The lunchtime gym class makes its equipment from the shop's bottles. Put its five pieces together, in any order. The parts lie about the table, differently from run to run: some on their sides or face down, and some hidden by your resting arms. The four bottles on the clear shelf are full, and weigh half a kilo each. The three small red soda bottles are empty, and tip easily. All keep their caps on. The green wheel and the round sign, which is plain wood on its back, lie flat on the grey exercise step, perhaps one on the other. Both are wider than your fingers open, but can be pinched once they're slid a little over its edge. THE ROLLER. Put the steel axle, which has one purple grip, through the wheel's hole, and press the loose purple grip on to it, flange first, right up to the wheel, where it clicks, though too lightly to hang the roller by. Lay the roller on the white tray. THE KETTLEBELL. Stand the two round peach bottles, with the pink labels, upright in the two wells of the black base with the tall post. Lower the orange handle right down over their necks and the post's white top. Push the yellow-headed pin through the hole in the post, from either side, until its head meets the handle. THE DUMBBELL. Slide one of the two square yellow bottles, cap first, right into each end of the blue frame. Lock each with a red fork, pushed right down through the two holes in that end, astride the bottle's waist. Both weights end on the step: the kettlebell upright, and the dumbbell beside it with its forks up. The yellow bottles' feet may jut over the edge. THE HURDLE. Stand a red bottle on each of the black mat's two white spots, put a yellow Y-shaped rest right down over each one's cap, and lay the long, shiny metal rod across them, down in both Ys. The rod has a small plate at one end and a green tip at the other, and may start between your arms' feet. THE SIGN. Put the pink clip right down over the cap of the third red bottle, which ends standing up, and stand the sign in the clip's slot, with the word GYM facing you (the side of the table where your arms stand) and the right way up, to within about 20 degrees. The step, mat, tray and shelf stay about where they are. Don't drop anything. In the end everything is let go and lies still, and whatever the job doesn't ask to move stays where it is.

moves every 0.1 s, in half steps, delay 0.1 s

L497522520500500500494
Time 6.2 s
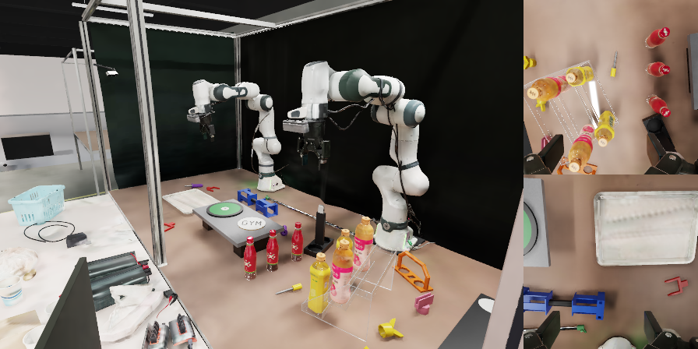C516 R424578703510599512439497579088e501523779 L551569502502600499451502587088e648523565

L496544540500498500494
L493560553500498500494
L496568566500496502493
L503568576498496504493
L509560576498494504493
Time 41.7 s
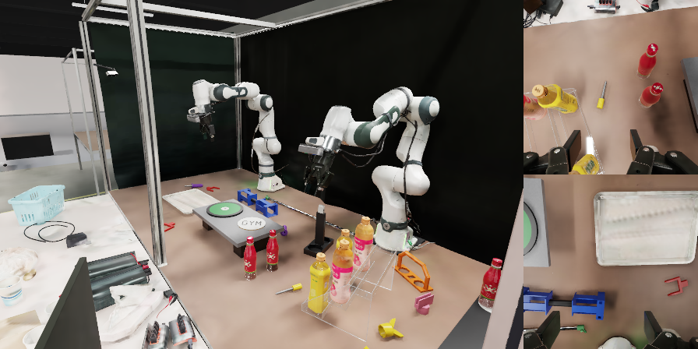C516 R424578703510599512439497579088e501523779 L552599520467591476448503585056e678522592

L412526539510502501500
L412536537508502500500
L410542536508502500500
L400550542
L406572536506502500500
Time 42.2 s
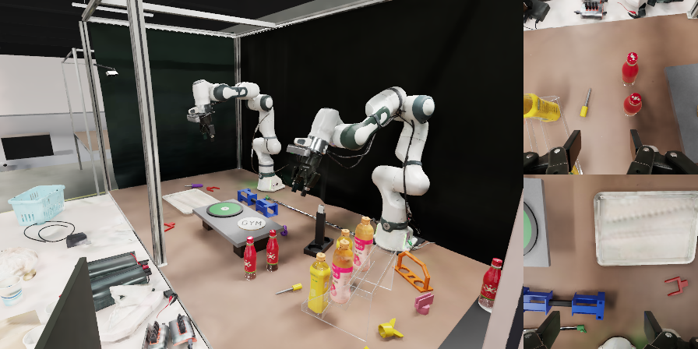C516 R424578703510599512439497579088e501523779 L540601528465591477448502586056e671521589

L414590529
L425600519506500500500
L444582509506500500500
L454578503
L464570496
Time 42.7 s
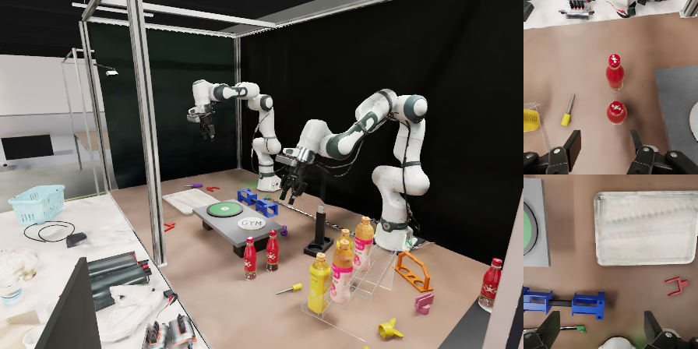C516 R424578703510599512439497579088e501523779 L530613533463590477449501586056e662520583

L470568496
L472566496
L476558497
L478554497
L480548497
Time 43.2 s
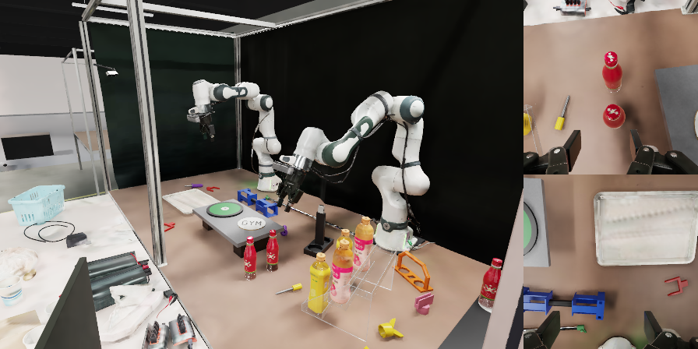C516 R424578703510599512439497579088e501523779 L527620533463590477449501586056e656521579

L480546497
L480546497
L480546497
L478546495
L480542497
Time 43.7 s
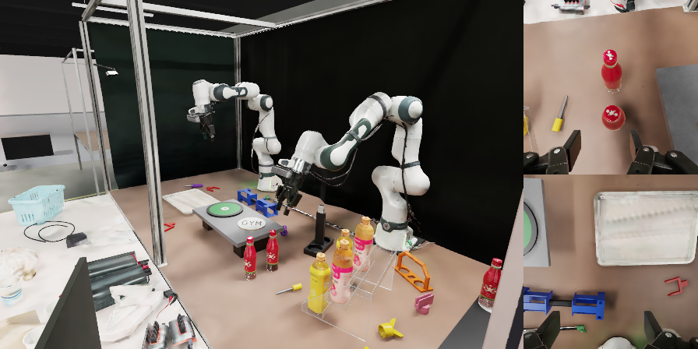C516 R424578703510599512439497579088e501523779 L526624532463590477449501586056e654521577

L482536497
L484530499
L484528499
L484526499
L484526499
L484526497
L484526497
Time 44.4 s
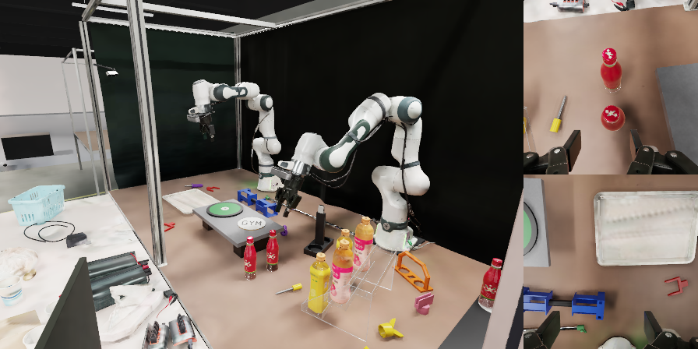C516 R424578703510599512439497579088e501523779 L525626532463590477449501586056e653521576

L484524497
L484520497
L484516499
L486514499
L488510499
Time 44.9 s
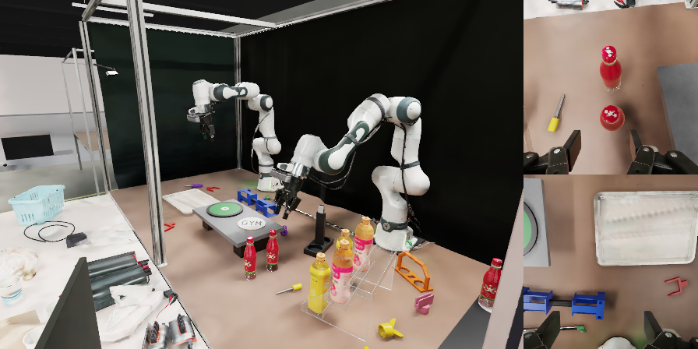C516 R424578703510599512439497579088e501523779 L524628532464591478449500586056e651522575

L492506498
L494502498
L496502500
hold
hold
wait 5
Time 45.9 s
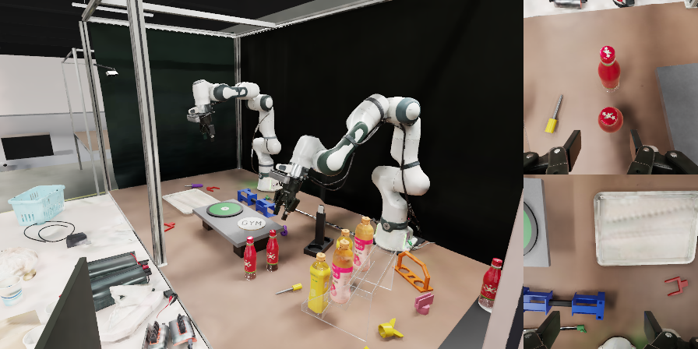C516 R424578703510599512439497579088e501523779 L523629532464591479449500586056e650522574

hold
L492518494
L485538491
L477554487
L473562488
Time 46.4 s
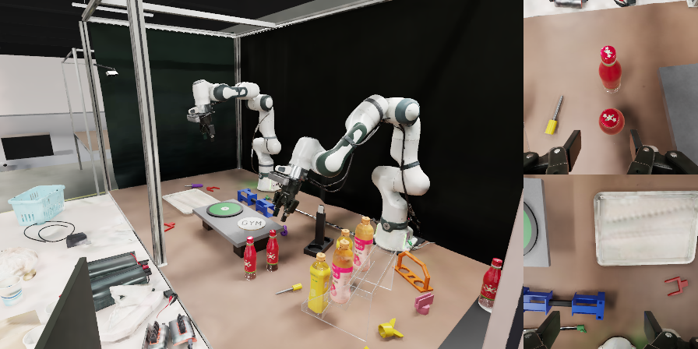C516 R424578703510599512439497579088e501523779 L523631531464591478449501586056e648522572

L475550491
L477542491
L481532491
L485524491
L489518491
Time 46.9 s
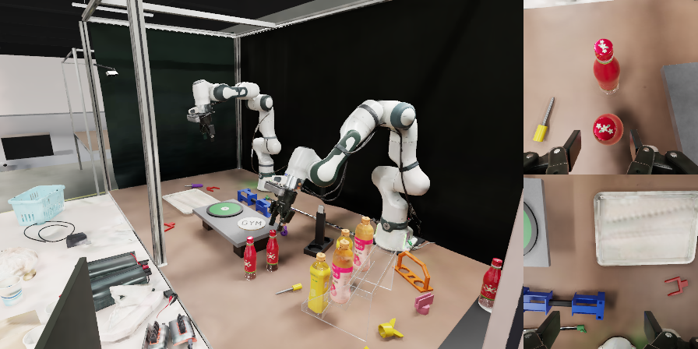C516 R424578703510599512439497579088e501523779 L519641530464591479449500586056e641525565

L491516491
L493516490
L494514492
L494514494
L492514494
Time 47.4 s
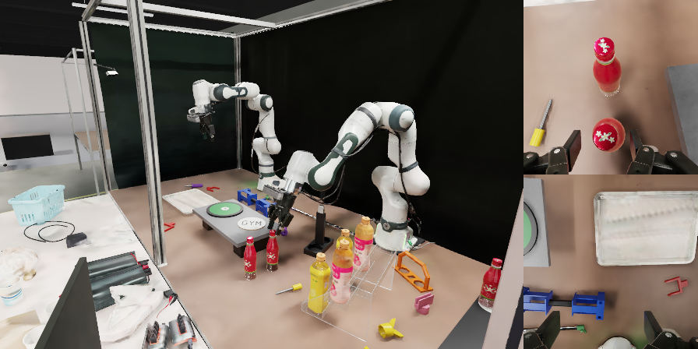C516 R424578703510599512439497579088e501523779 L517644529464591479449499586056e638527562

L494510496
L496506498
hold
hold
hold
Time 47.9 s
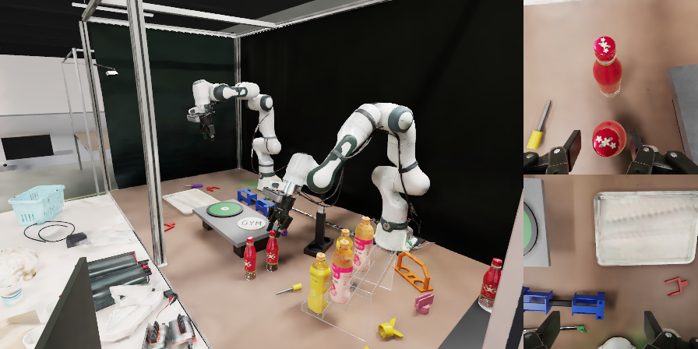C516 R424578703510599512439497579088e501523779 L516646528464591479449499586056e637528561

hold
hold
hold
hold
hold
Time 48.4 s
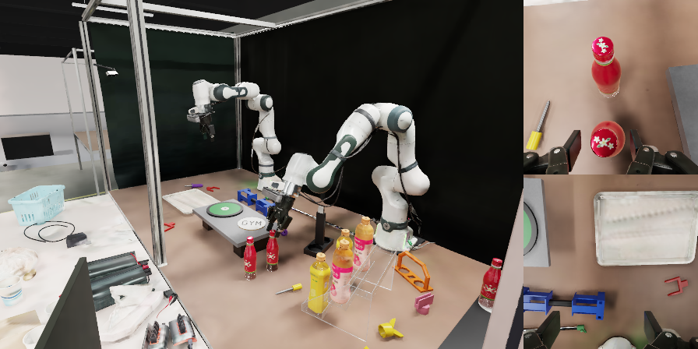C516 R424578703510599512439497579088e501523779 L516646528464591479449499586056e636528561

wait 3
L502498500498500502460
L502498500498500502460
L502498502500500500460
L504500502500500500460
L504500502500500500472
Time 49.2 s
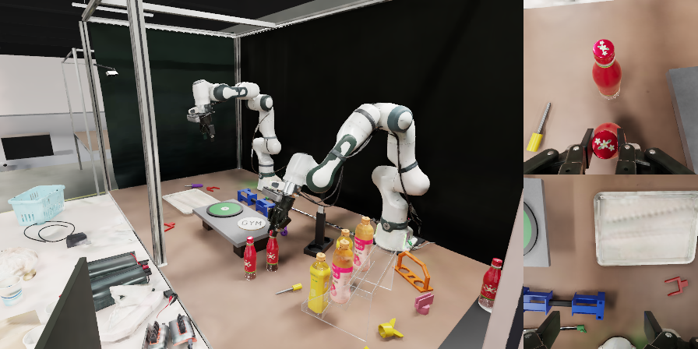C516 R424578703510599512439497579088e501523779 L516646528463590478449500586028e636528561

L504500502500500500473
L504500502500500500473
L504500504
L504500504
L504500502
L504500502
L504494502
L504486502
L504474502
L504462502
L506438502
L508420504
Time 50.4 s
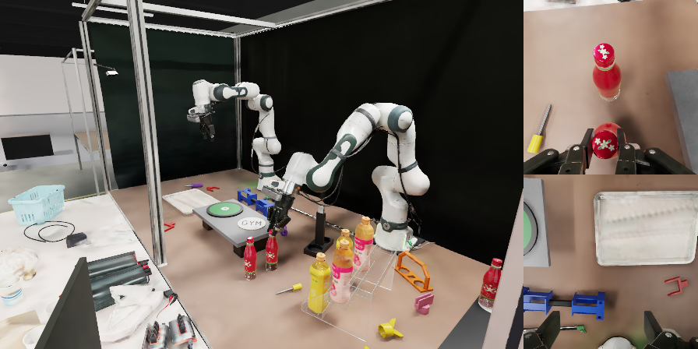C516 R424578703510599512439497579088e501523779 L515644528462590478448499586028e637527562

L514408505
L518402505500502494490
L520428505500504494490
L520456505502504494490
L518484507502504494490
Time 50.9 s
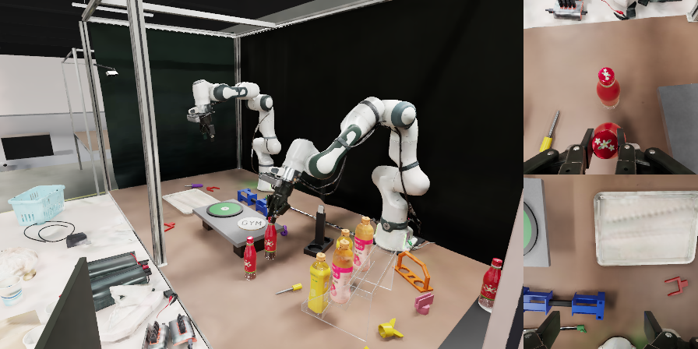C516 R424578703510599512439497579088e501523779 L514629527461589477448499585028e643524567

L516500507504504494490
L514504507504504494490
L514502505504504494490
L514502505504504494490
L514502507504504494490
L514502507504504494490
L514502507504504494490
L514502507504504496490
L512502507504504496490
L512500505504504496490
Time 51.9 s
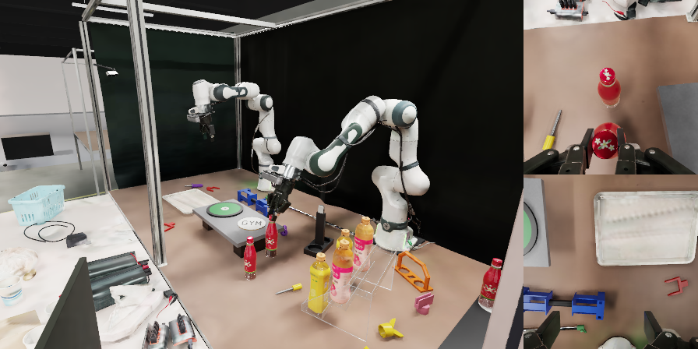C516 R424578703510599512439497579088e501523779 L515628528462590477448500585028e644524568

L512500505
L512500505
L510500505
L510498505
L510498503
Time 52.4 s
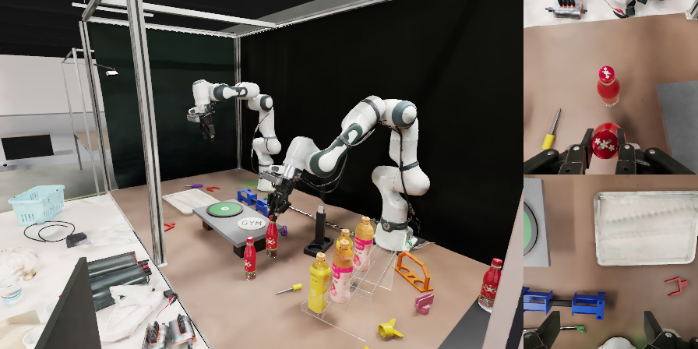C516 R424578703510599512439497579088e501523779 L515628528462590478448499586028e644524568

L508496502
L508496502
L508496502
L508496504
L508496504
L508496502
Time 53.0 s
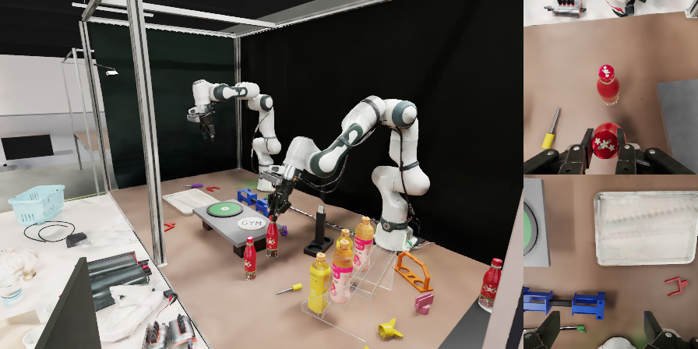C516 R424578703510599512439497579088e501523779 L515629528463590479449499586028e644524568

L508496502
L506496502
L506496502
L506496502
L504498502
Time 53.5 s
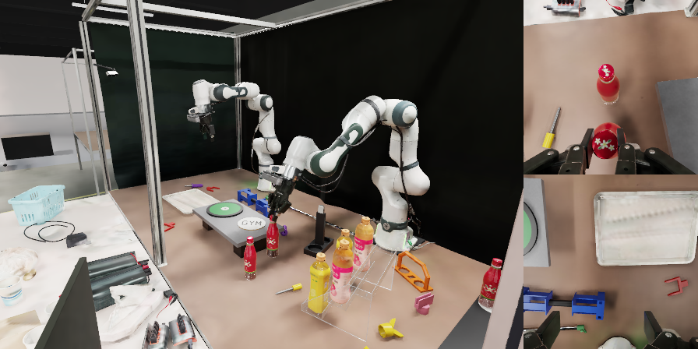C516 R424578703510599512439497579088e501523779 L516628528463591479449499586028e644524568

L504498502
L504498502
L504498502
L504498500
L504498500
L504498500
L504500500
L504500502
hold
L504468468498498502490
L504438434496496504490
L510416397494494504490
L513406377492494504490
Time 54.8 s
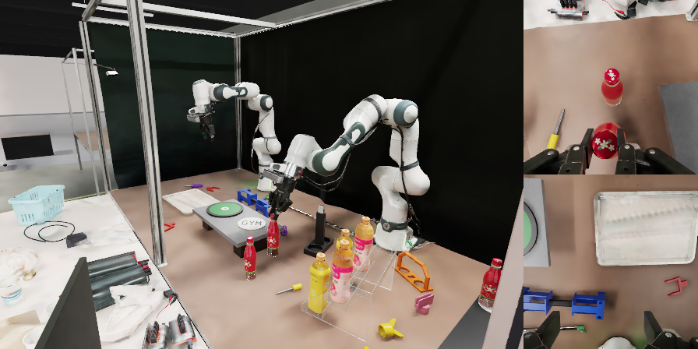C516 R424578703510599512439497579088e501523779 L517624524462590478449499586028e646523569

L518410369494494506490
L520418371494494506490
L522424372494496506490
L524426374494496506490
L525434388496496506490
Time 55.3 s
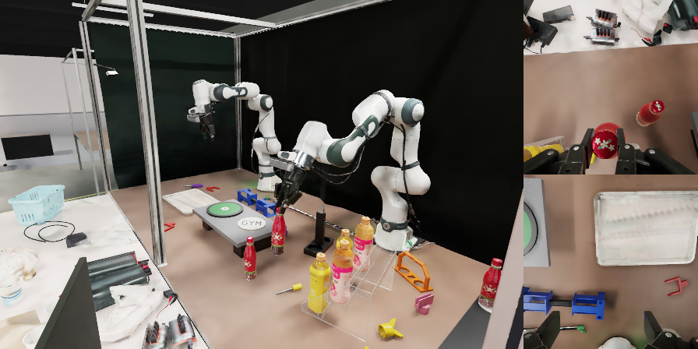C516 R424578703510599512439497579088e501523779 L522607500459587473446501584028e650522569

L524442400496496504490
L523450412496498504490
L512466441
L516470441498498502490
L522468435498498502490
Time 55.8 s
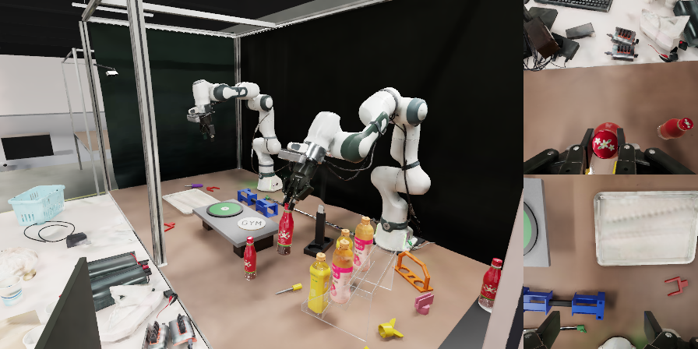C516 R424578703510599512439497579088e501523779 L527597483457585470444501583028e652522568

L529462422496498502490
L522470435
L526472432498496502490
L530474430
L535472420498498502490
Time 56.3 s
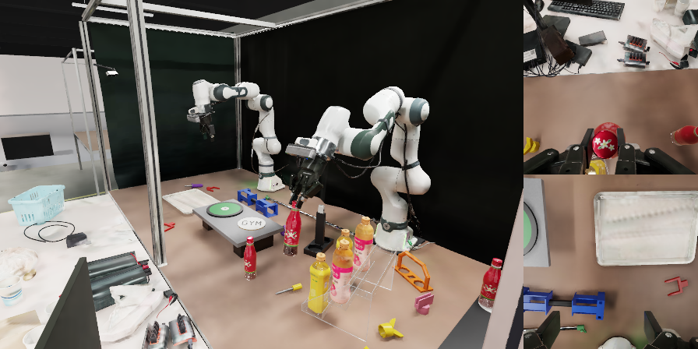C516 R424578703510599512439497579088e501523779 L532591472456584468443502582028e653522567

L528478434
L532482432
L534486430498498500490
L541486419
L532492432
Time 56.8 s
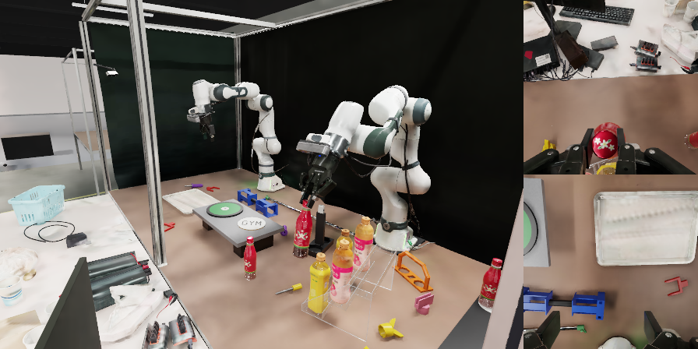C516 R424578703510599512439497579088e501523779 L540586461455583466442503582028e654522566

L534498428
L535502424500498500490
L543504415
L532508426
L533514424
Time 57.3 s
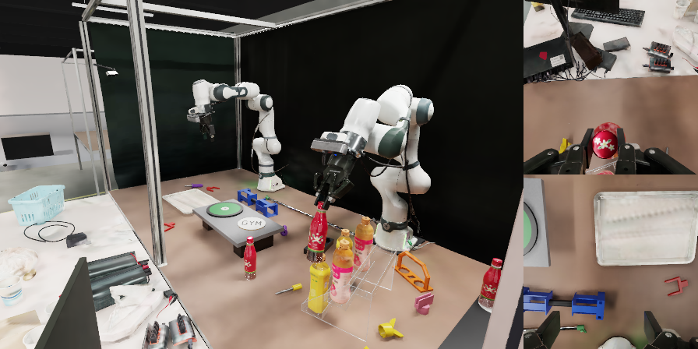C516 R424578703510599512439497579088e501523779 L550583451455582465442503581028e655522564

L533520420502498498490
L541526409
L527524420
L531530418
L535534418502498498490
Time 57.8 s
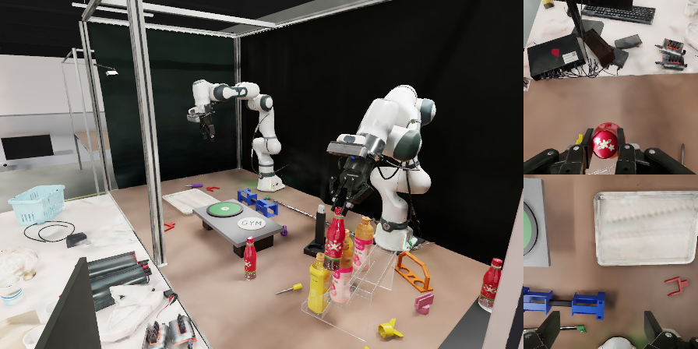C516 R424578703510599512439497579088e501523779 L560584441456583464441504581028e656522562

L545540411
L533536424
L535540424504498496490
L538546426504498496490
L547550419504498496490
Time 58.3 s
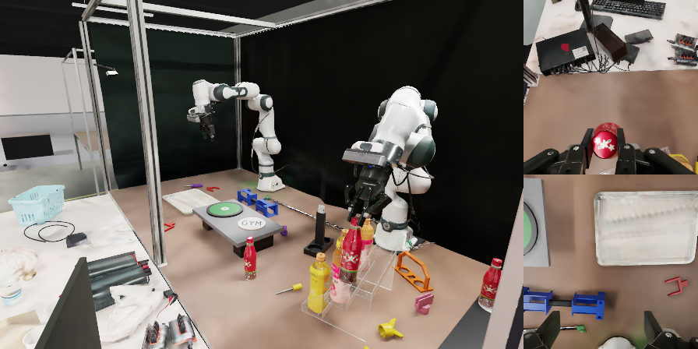C516 R424578703510599512439497579088e501523779 L569588432457583465441503580028e655523558

L536544430
L540550429504498496490
L542556429506500494490
L550564427506500494490
L538554434504500496490
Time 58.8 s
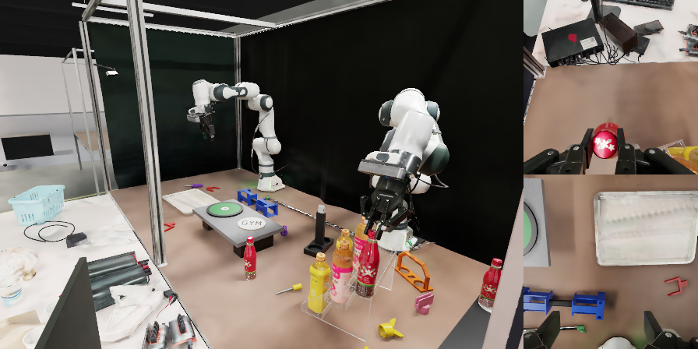C516 R424578703510599512439497579088e501523779 L578594424459585467441503580028e655525553

L540558433504498496490
L544562435504498496490
L554568433506498494490
L543558441504500496490
L545562441504500496490
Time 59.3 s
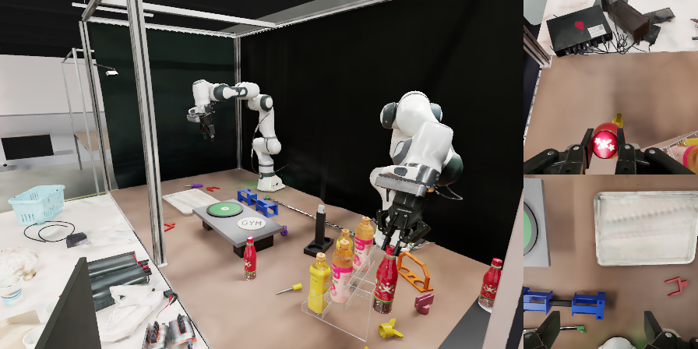C516 R424578703510599512439497579088e501523779 L588602417461586469441502580028e655526548

L549566441504500496490
L558572438506498494490
L545562445506498494490
L549564445506498496490
L551568445504500496490
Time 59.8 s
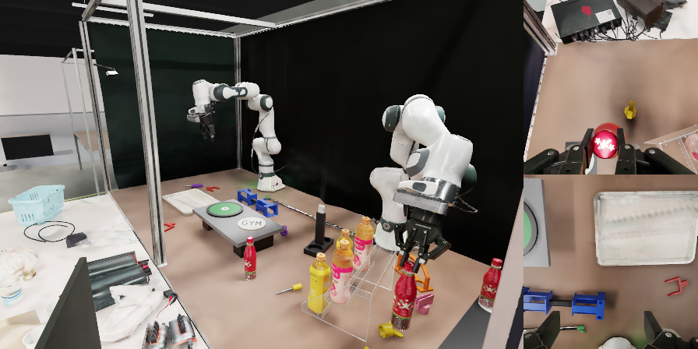C516 R424578703510599512439497579088e501523779 L598610411462588471440501580028e655528543

L561574442504500496490
L549564449504500496490
L553568449504500494490
L555572451504500494490
L563578450504500494490
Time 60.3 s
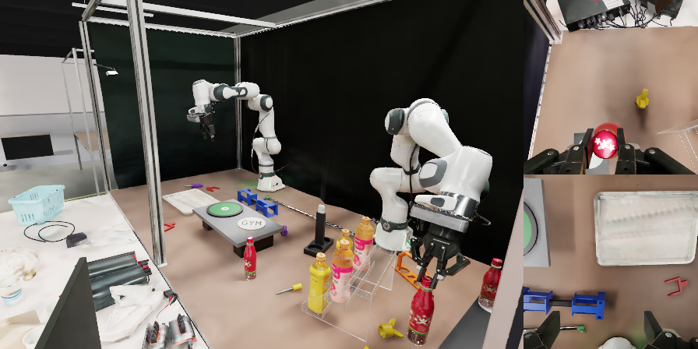C516 R424578703510599512439497579088e501523779 L608618407463589473441500581028e656531538

L549568455504498496490
L553572457504498496490
L555576457504498496490
L550570459504500496490
L544574461
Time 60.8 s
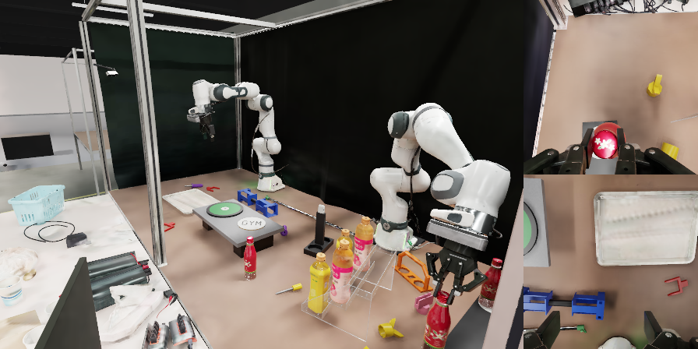C516 R424578703510599512439497579088e501523779 L618627403464590474441499581028e657533534

L538574464
L524562468
L516562469
L508560469
L506560470
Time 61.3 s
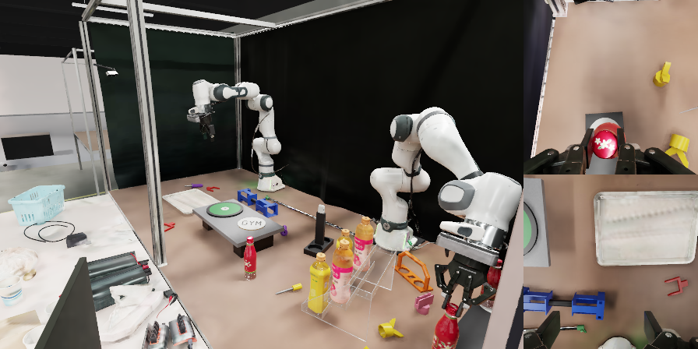C516 R424578703510599512439497579088e501523779 L623634402464590476442498581028e658536530

L506556470498498494490
L506554472498498494490
L504552472498498494490
L504550472498498496490
L502546472498498496490
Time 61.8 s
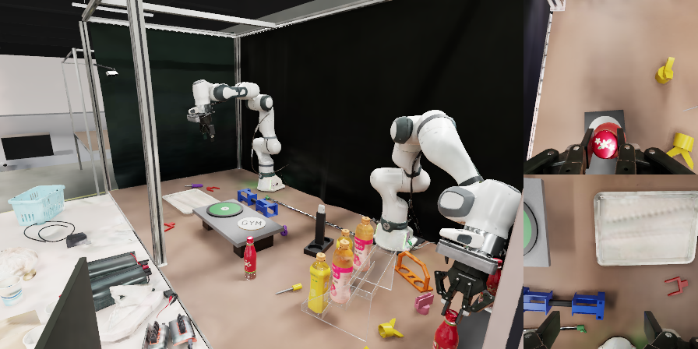C516 R424578703510599512439497579088e501523779 L624639402464590477442498581028e657537528

L502548472496496496490
L502548472496496496490
L502544474496498496490
L505540478
L505536478
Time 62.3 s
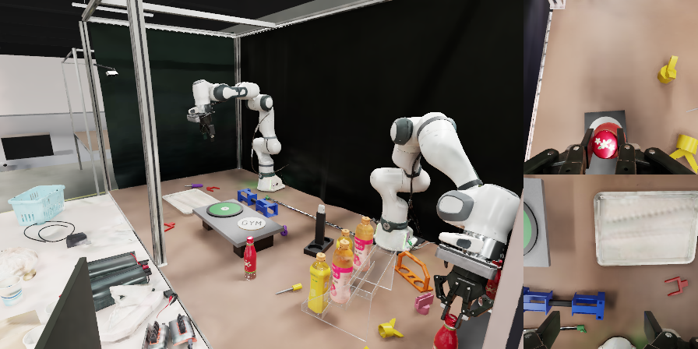C516 R424578703510599512439497579088e501523779 L623641401464590477442498581028e657538527

L505534478
L505532478
L505532478
L505532478
L505532478
L505532478
L503530480
L501522484
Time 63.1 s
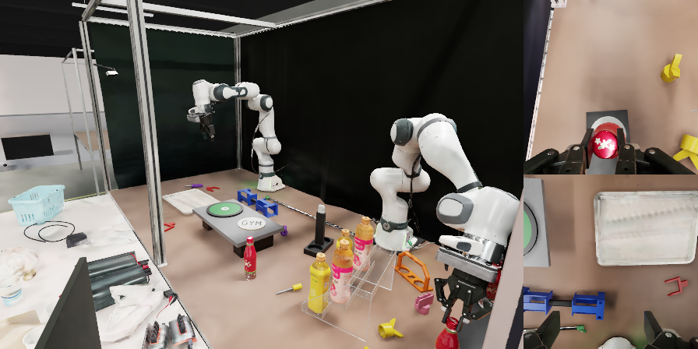C516 R424578703510599512439497579088e501523779 L624644400465590476441499581028e657539526

L497510488
L498504494
hold
hold
hold
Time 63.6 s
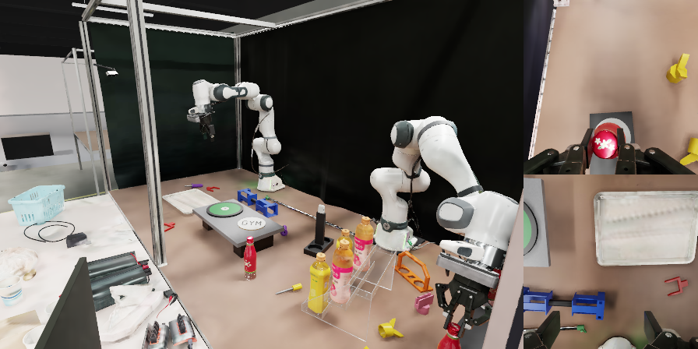C516 R424578703510599512439497579088e501523779 L624645398465590475441500581028e656541524

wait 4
L502504502
L502504502
L502504502
L500502500
L498500500
L498500500502500500524
L498500500502498500524
L500500500502498500524
L500498500502498500518
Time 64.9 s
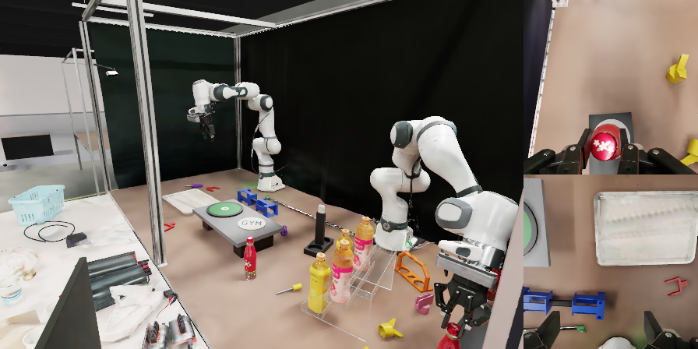C516 R424578703510599512439497579088e501523779 L623646398466590475441500581039e656541524

L502492498500498500506
L504488496
L504486496
L504486496
L504486496
L504486496
L504486498
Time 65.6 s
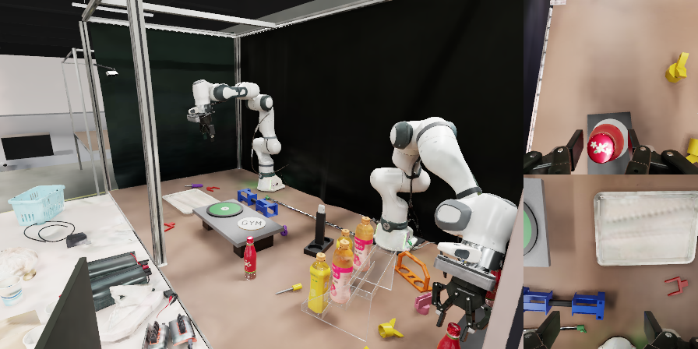C516 R424578703510599512439497579088e501523779 L623647398466591475442500581052e656541523

L502490500
L504486506
L507480510
L511466513
L515452519
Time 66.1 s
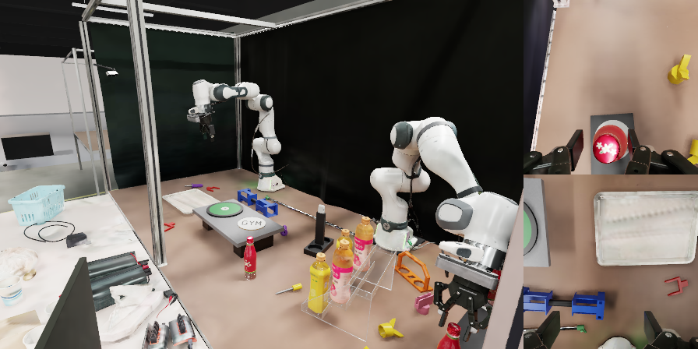C516 R424578703510599512439497579088e501523779 L623645397466590474441501581052e656541524

L524428531
L531410542
L523394575508502502500
L514386603510506501500
L500418628512508503500
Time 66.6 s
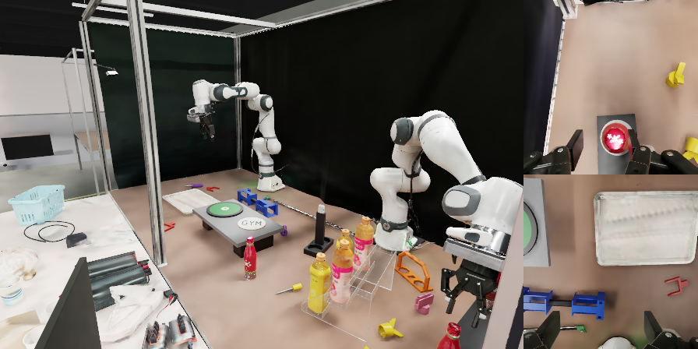C516 R424578703510599512439497579088e501523779 L626633398464589473442501581052e657537528

L489452641514512505500
L483484645514512505500
L485500617512510503500
L480522607510516507500
L478540602513522513500
